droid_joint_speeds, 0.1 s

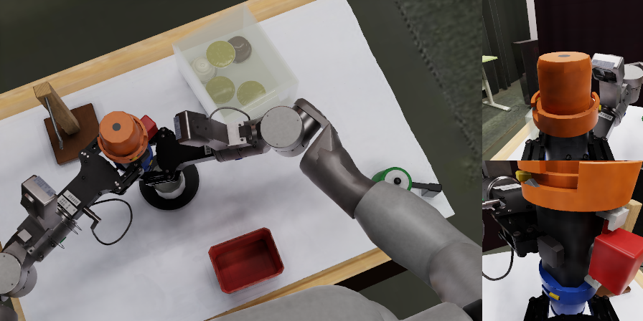R joints 13 15 -30 -70 6 -6 49, 427 60 141, 25 93 -28, 97 -26 0, 46. L joints -13 44 48 -85 -42 -24 -34, 428 57 231, 42 -91 0, -91 -42 0, 48. Camera 97 9 1214, 24 -10 -97, -39 -92 0

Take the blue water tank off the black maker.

[-0.49, 0.01, 0.09, -0.58, -0.12, 0.29, -0.75, 0.54, 0.43, 0.09, -0.04, -0.57, 0.35, 0.04, 1.19, 0.52]
